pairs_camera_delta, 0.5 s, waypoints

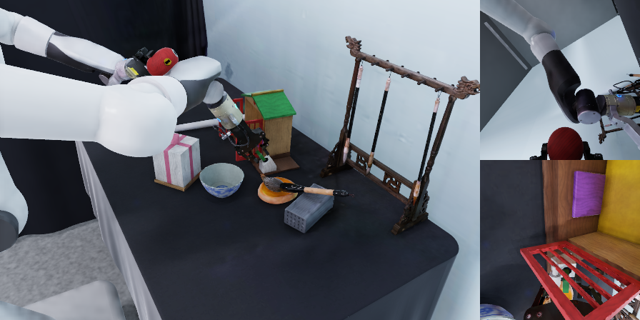R 53 -17 1060, 52 60 61, 78 -62 -5, 28. L -206 -242 984, 66 10 -75, 55 62 56, 56. Camera 621, 0 -84 -54

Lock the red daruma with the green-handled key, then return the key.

R: position x=+1 y=+1 z=+2 rotation rx=+0.1 ry=-0.3 rz=-0.2 grip=-28 | L: grip=-10
